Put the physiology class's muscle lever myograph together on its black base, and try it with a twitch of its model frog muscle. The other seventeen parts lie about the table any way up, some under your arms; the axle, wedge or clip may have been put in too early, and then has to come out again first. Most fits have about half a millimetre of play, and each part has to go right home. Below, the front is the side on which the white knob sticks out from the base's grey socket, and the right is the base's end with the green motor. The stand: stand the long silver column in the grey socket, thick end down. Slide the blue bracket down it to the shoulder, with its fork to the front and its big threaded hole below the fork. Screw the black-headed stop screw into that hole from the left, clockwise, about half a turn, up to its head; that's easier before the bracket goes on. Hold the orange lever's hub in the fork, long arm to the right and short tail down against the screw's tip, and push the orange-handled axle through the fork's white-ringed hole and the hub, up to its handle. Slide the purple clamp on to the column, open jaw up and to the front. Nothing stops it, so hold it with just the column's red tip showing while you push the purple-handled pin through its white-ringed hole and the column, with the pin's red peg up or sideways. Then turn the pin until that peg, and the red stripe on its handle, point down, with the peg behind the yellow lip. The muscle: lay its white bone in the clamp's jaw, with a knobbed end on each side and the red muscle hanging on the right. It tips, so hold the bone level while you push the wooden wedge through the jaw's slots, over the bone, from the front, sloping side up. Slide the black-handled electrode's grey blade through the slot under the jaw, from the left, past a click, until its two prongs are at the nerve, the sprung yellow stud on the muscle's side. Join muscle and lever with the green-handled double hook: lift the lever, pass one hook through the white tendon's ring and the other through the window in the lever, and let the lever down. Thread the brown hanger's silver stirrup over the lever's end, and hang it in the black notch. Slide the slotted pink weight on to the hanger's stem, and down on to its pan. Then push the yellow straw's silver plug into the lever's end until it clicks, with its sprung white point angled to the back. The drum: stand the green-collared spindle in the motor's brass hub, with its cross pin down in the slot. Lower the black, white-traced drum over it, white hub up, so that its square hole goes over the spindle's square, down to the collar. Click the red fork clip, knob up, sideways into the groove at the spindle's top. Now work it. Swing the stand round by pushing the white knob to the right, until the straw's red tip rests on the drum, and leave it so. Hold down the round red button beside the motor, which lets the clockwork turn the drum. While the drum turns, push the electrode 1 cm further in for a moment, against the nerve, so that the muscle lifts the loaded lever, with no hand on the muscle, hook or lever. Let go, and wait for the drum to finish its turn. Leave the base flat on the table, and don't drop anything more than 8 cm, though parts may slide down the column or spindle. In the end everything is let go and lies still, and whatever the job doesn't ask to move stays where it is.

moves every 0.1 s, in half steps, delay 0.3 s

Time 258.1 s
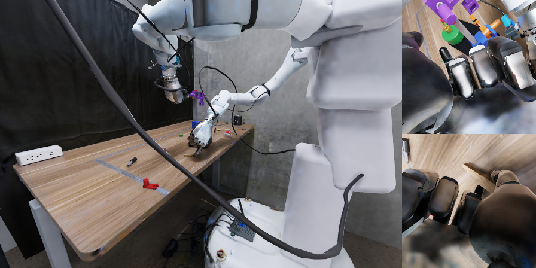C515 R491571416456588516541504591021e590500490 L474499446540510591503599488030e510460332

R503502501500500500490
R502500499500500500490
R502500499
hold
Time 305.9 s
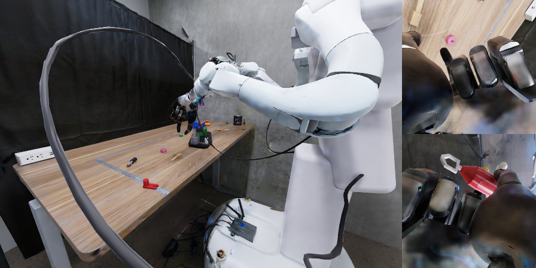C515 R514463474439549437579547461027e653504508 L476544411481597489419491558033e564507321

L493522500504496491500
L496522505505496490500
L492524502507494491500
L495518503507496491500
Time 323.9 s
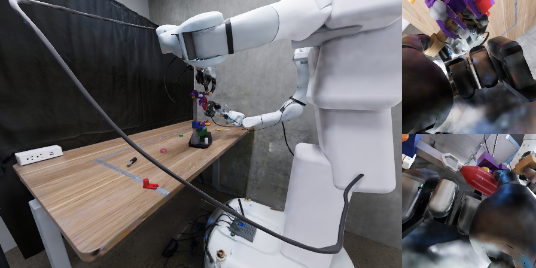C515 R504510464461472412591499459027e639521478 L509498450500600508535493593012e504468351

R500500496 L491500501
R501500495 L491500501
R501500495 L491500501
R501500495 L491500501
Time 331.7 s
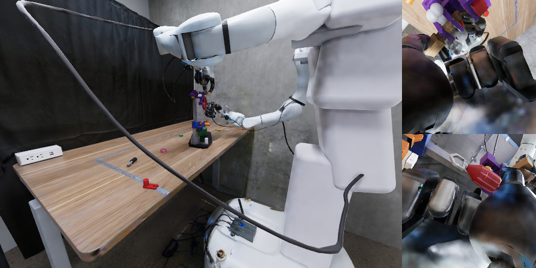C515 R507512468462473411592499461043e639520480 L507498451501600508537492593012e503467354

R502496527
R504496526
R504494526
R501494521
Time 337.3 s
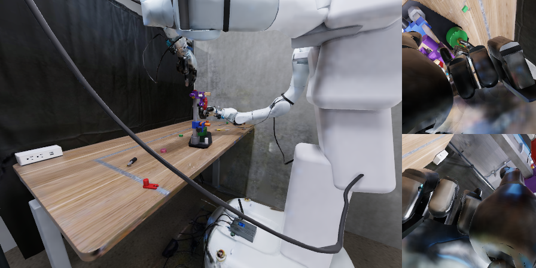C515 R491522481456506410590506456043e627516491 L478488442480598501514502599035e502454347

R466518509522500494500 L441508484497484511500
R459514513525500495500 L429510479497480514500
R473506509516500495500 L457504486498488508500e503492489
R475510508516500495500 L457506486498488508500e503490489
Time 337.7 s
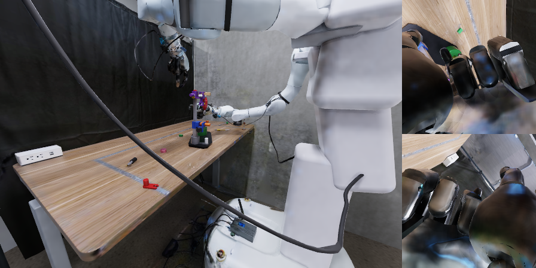C515 R485525484455520413590510457043e622513495 L467489438472596496504506600035e502454345

R468516510522500494500 L442514481496482512500
R462514514526500493500 L436520478494480513500
R476506510517500497500 L461510489497488507500
R478508506516498495500 L462512490497486507500
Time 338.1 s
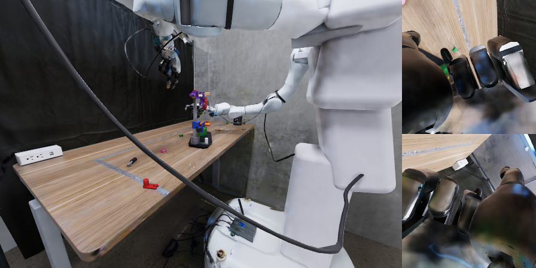C515 R479527486456533416590512458043e617510498 L456491434465593489492508599035e503454344

R473518509523498491500 L447520485496482512500
R468516512525500492500 L439526480494480513500
R468514512526500493500 L443528483493480511500e502502496
R468518510528498492500 L443532483493478511500e502504499
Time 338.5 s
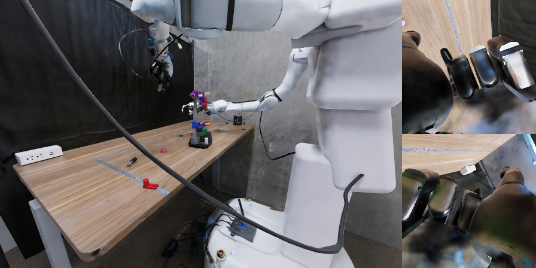C515 R472530488458548423590514460043e612507501 L444496430459589480478512597035e503455344

R471514510525498492500 L449532481493478511500
R473514514527498491500 L453538484493478511500
R475520513529498490500 L452544482492476510500
R478516511525498492500 L460542484493480509500
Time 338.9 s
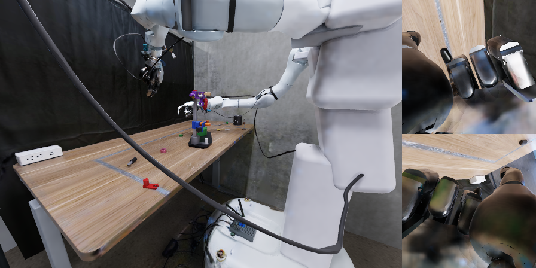C515 R467532490461562432591517463044e607503504 L433501426456585470463513592035e503457344

R481518511524498490500 L462544483493478509500
R481522511528498488500 L458550481492474510500
R483516510524498490500 L470546485492480507500
R486518508525498492500 L474552483492478507500
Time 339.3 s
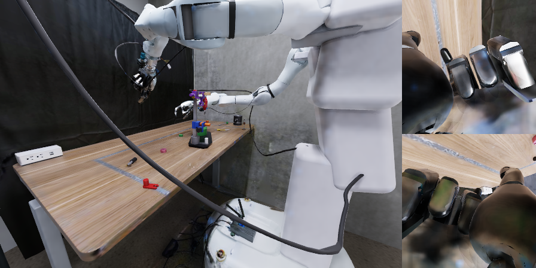C515 R463536493466576444593517466044e602499505 L423508422456580459447514584035e504461345

R487524513531500489500 L467556480493472509500
R490520506523498491500 L480550486494478506500
R490516506523498491500 L486554485494476506500
R493528516529498487500 L481560481493470509500
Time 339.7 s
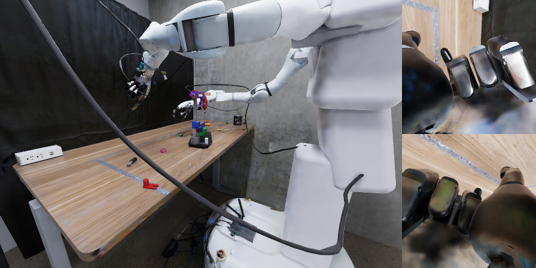C515 R460541497472587460594516469044e598496506 L416518419459574447433514572035e504466349

R496520509524498490500 L491554485496478505500
R498520508524498490500 L498558485498478504500
R500530516529500487500 L494562478496470509500
R500522507523500491500 L503556486496478505500
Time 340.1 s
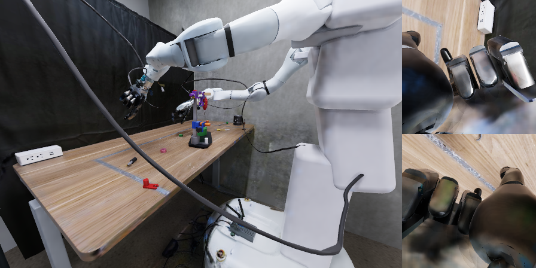C515 R458544499478594475595515473044e595494506 L413528416465570438421514560035e505472353

R502522508523500491500 L512558486498478504500e507520519
R508532516529500487500 L509558480500470507500e510526524
R505524509522498489500 L511552484498478504500
R508524509522498489500 L522556487498480504500
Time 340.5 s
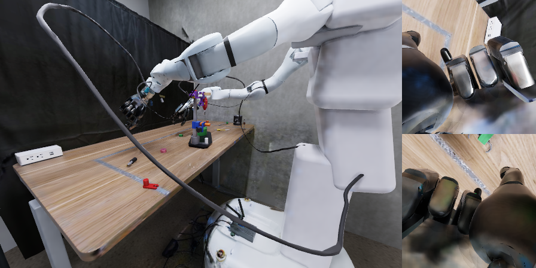C515 R459550502485598491596512474044e592492505 L413537413473568432411509544035e507478358

R511528519526500489500 L521552480500476507500
R512528512524500490500 L528558485500478504500
R507516503512500493500 L525546487500482504500
R503506501 L520532490500484504500
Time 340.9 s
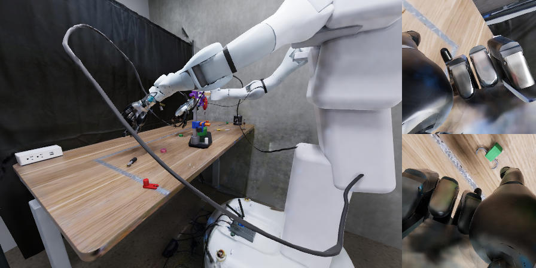C515 R460555505492599509597509477044e590491504 L416547409482567428404505528035e509483362

L519528493499488503500
L516522492501490502500
L512518493501492502500
L509514495499494503500
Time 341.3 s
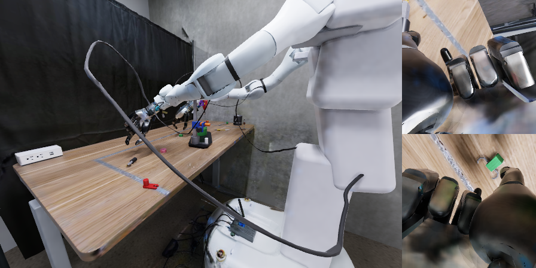C515 R461557505495599514597508477044e589491503 L420555407489567426402502517035e512488365

L510514497499494503500
L511516496e499500503
L510514494501494502500e499498503
L504506495
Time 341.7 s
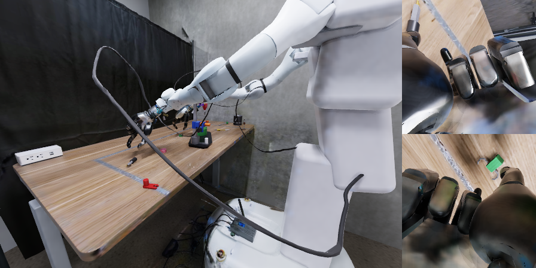C515 R461557506495599514597508477044e589491503 L422557407491567426401500512035e513489366

hold
hold
hold
hold
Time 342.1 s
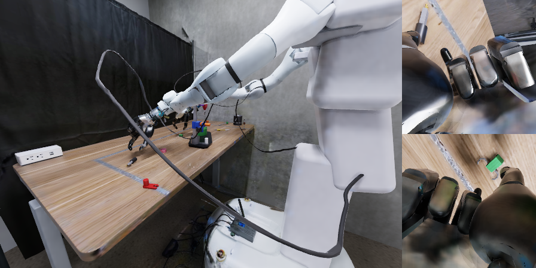C515 R461557506496599514597508477044e589491503 L423559406493567426400500510036e514490366

R499518505 L496514493499498498500
R497536511501500502500 L493528485
R500542512 L495532480497498499500
R502538508501498502500 L499530479
R500532504 L501526486
R501520502 L501516490
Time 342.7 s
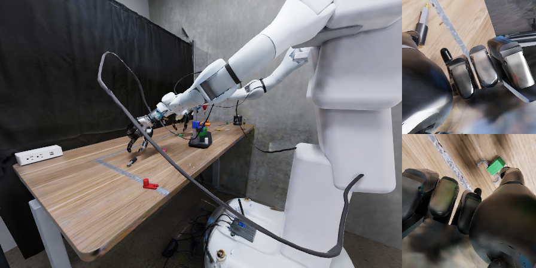C515 R461562507495599514597509477044e588491502 L422563403494566426400500508036e514490367

R501516502 L500512493
R498514501 L500512493
R499516503 L501514490
R498514501 L501514490
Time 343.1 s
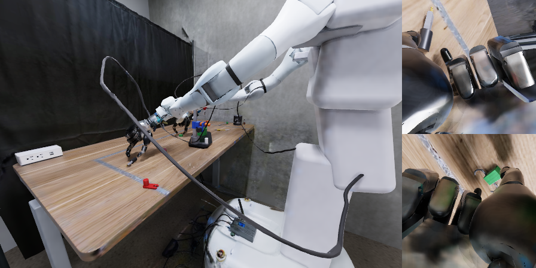C515 R461566508494599515597509478044e588492501 L422566402494566425400500508036e515491367

R498514501 L500514488
R499514503 L500514488
R499508503 L501510490
R501504502 L501504495
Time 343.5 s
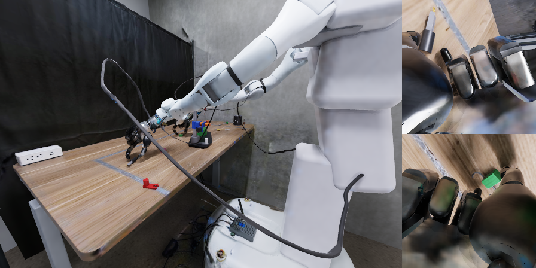C515 R460569508494599515597509478044e587492500 L422568400493566425400500509036e515492367

R503504501
R502504499
R502504499
R503504501
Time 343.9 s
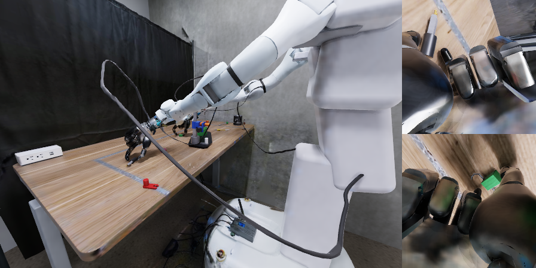C515 R460570508494599515597509478044e586491500 L422569399494566425400500508036e516492367

R503504501
hold
L500506500499498498487
L500512500499498498487
L498508501500500500494
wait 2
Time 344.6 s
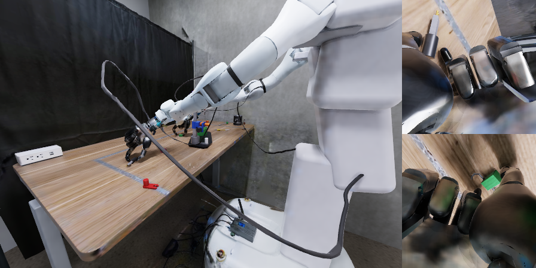C515 R460570508494599515597510478044e586491500 L422571399495566425400501508025e516492367

hold
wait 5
R502504499500500500460 L500500500500500500476
R502504499500500500460 L500500500500500500476
R501502502500502500480 L500500500500500500489
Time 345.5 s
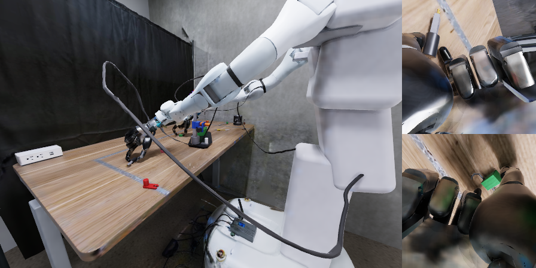C515 R460570508494599515597510478034e586492500 L422571399495566425400501508019e516492368

R501502502500502500480 L500500500500500500489
R501502502500500500480 L500500500500500500489
hold
hold
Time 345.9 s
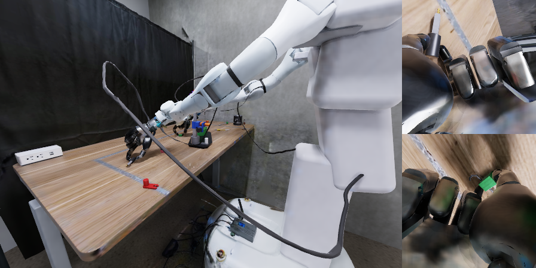C515 R460570508493599515597510478024e587492500 L422571399495566425400501508014e516492368

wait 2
R500484500 L500484500
R500466500 L500466500
R497450499 L498454501
R493444497 L496450505
R493462500 L499468505
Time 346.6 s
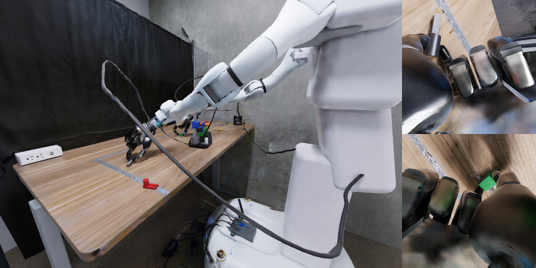C515 R461569509495599515597508478024e587492501 L422569398495565425400501508014e515492366

R493480500 L499488505
R496492500
R496492500
R496492500
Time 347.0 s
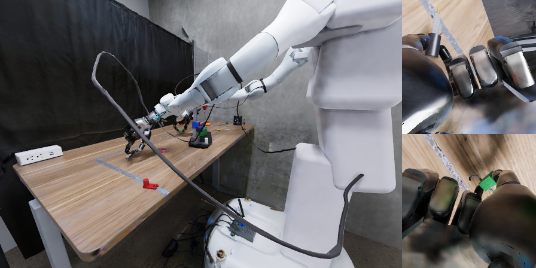C515 R461562508494599515597509478024e589491503 L422562399494566425400501508014e514490364

R495492499
R496494500
R497496499
hold
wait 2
